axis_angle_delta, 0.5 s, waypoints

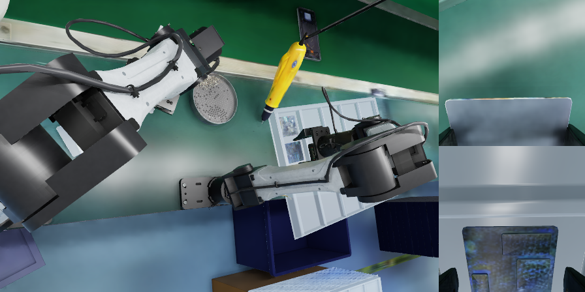R 95 -505 30, 1 -1 -100, -99 -15 -1, 67. L 210 -35 67, 10 -13 -99, -36 -93 8, 65. Camera 4 196 702, 13 -53 -84, -8 -85 53

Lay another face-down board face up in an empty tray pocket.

right position: 1.2 4.0 8.0; rotation: -0.60 -0.75 0.28 9.4; gripper: 6.8
left position: -1.2 1.6 7.0; rotation: -0.69 -0.52 -0.50 19.0; gripper: 6.0
